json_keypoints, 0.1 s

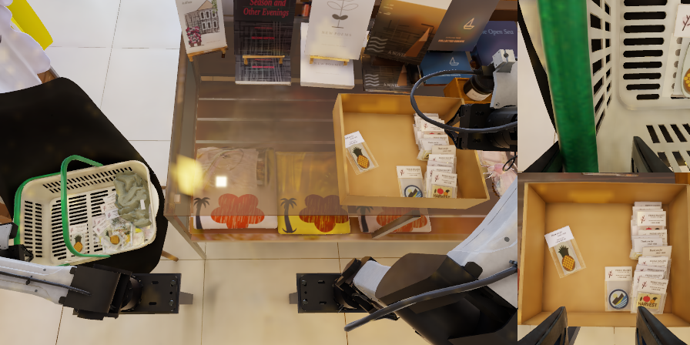R 252 -377 272, 49 0 -87, 0 -100 0, 44. L 108 643 -287, 19 -2 -98, 20 -98 6, 41. Camera -22 -9 752, 37 -4 -93, -1 -100 4
{"right": {"points": [193.3, -376.2, 376.5, 251.9, -344.4, 271.6, 251.7, -408.8, 271.7]}, "left": {"points": [85.6, 644.6, -168.8, 114.5, 612.7, -284.9, 102.1, 672.5, -288.3]}}

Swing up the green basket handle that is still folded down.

{"right": {"points": [193.3, -376.2, 376.5, 251.8, -344.0, 271.6, 251.5, -408.9, 271.6]}, "left": {"points": [93.3, 651.3, -175.2, 122.3, 627.7, -292.5, 110.6, 681.9, -293.3]}}
